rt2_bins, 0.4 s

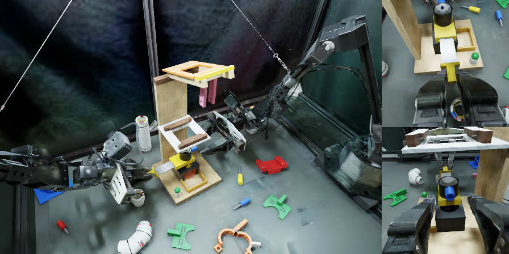R 224 -50 101, -13 99 -3, 99 13 -1, 44. L 202 107 86, 8 -87 -49, -100 -9 -1, 10. Camera -225 189 633, 67 -32 -67, -42 -91 1

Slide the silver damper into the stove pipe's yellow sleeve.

0 128 128 128 128 128 128 89 129 124 127 128 128 128 255
